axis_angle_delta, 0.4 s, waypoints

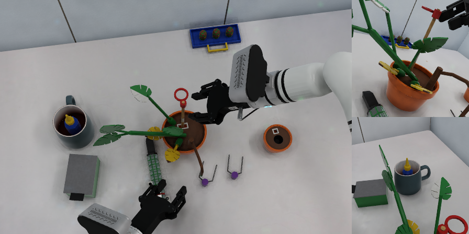R 441 -58 179, 19 69 -70, 96 -27 -1, 39. L 299 10 68, 69 -60 -41, -46 -80 39, 47. Camera 102 23 1030, 35 -4 -94, -11 -99 0

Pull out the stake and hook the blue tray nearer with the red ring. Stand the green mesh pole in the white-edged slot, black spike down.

right position: 0.3 0.2 0.4; rotation: -0.69 -0.55 0.47 1.0; gripper: 3.9
left position: -0.6 1.5 0.0; rotation: 0.46 0.86 0.24 17.2; gripper: 4.5
